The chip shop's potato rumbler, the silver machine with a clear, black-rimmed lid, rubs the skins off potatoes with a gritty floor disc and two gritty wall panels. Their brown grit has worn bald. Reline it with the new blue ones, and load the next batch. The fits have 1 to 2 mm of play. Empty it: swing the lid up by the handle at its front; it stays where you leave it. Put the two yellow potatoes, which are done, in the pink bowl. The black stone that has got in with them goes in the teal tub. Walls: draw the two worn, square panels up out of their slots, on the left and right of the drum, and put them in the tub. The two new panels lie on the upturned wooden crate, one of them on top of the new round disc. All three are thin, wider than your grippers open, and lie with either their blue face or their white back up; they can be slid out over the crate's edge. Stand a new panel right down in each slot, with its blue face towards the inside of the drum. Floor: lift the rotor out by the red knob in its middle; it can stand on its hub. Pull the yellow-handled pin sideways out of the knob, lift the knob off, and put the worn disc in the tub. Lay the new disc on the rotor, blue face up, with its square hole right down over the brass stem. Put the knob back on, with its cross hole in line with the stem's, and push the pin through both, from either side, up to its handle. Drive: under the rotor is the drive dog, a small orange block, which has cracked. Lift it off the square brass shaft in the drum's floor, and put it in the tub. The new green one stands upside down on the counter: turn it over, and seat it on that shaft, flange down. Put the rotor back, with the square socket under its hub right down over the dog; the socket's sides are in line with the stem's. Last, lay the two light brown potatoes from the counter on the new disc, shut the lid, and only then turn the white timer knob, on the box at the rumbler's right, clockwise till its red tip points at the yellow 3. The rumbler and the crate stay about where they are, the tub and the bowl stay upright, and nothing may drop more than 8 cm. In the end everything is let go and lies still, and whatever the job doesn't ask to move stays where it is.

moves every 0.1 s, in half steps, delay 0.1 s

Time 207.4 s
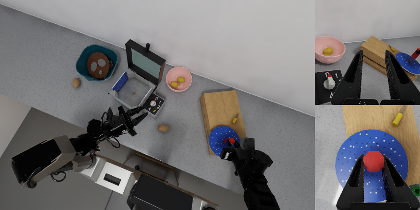C576 R583684256504570571600502492024 L492658285586496550546465418031

R502508499
R502514499
R501518497
R501520497
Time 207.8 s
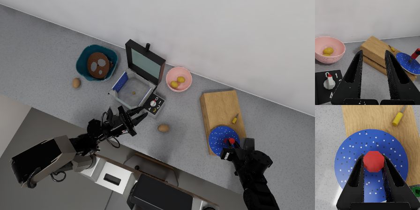C576 R583685256504570572600502492024 L492658285586496550546465418031

R500520500
R500522500
R501522497
R500524496
